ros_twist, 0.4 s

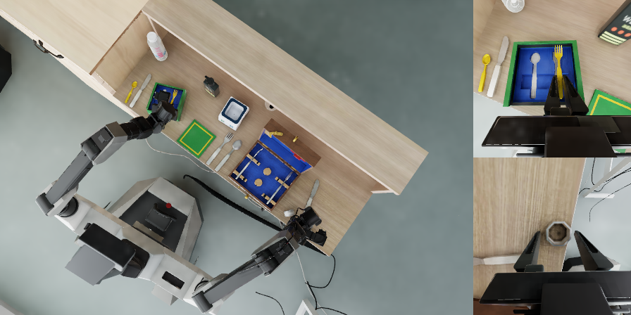R 385 -572 15, 3 -51 -86, -100 -8 1, 60. L 553 195 70, 66 20 -72, 28 -96 -1, 9. Camera 355 -239 1499, 10 6 -99, 51 -86 0

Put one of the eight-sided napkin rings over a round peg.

right_twist: {linear: {x: 0.004, y: 0.001, z: 0.003}, angular: {x: -0.02, y: -0.02, z: 0.00}}
right_gripper: {position: 0.000}
left_twist: {linear: {x: -0.001, y: 0.002, z: -0.004}, angular: {x: 0.02, y: 0.02, z: 0.00}}
left_gripper: {position: 0.000}
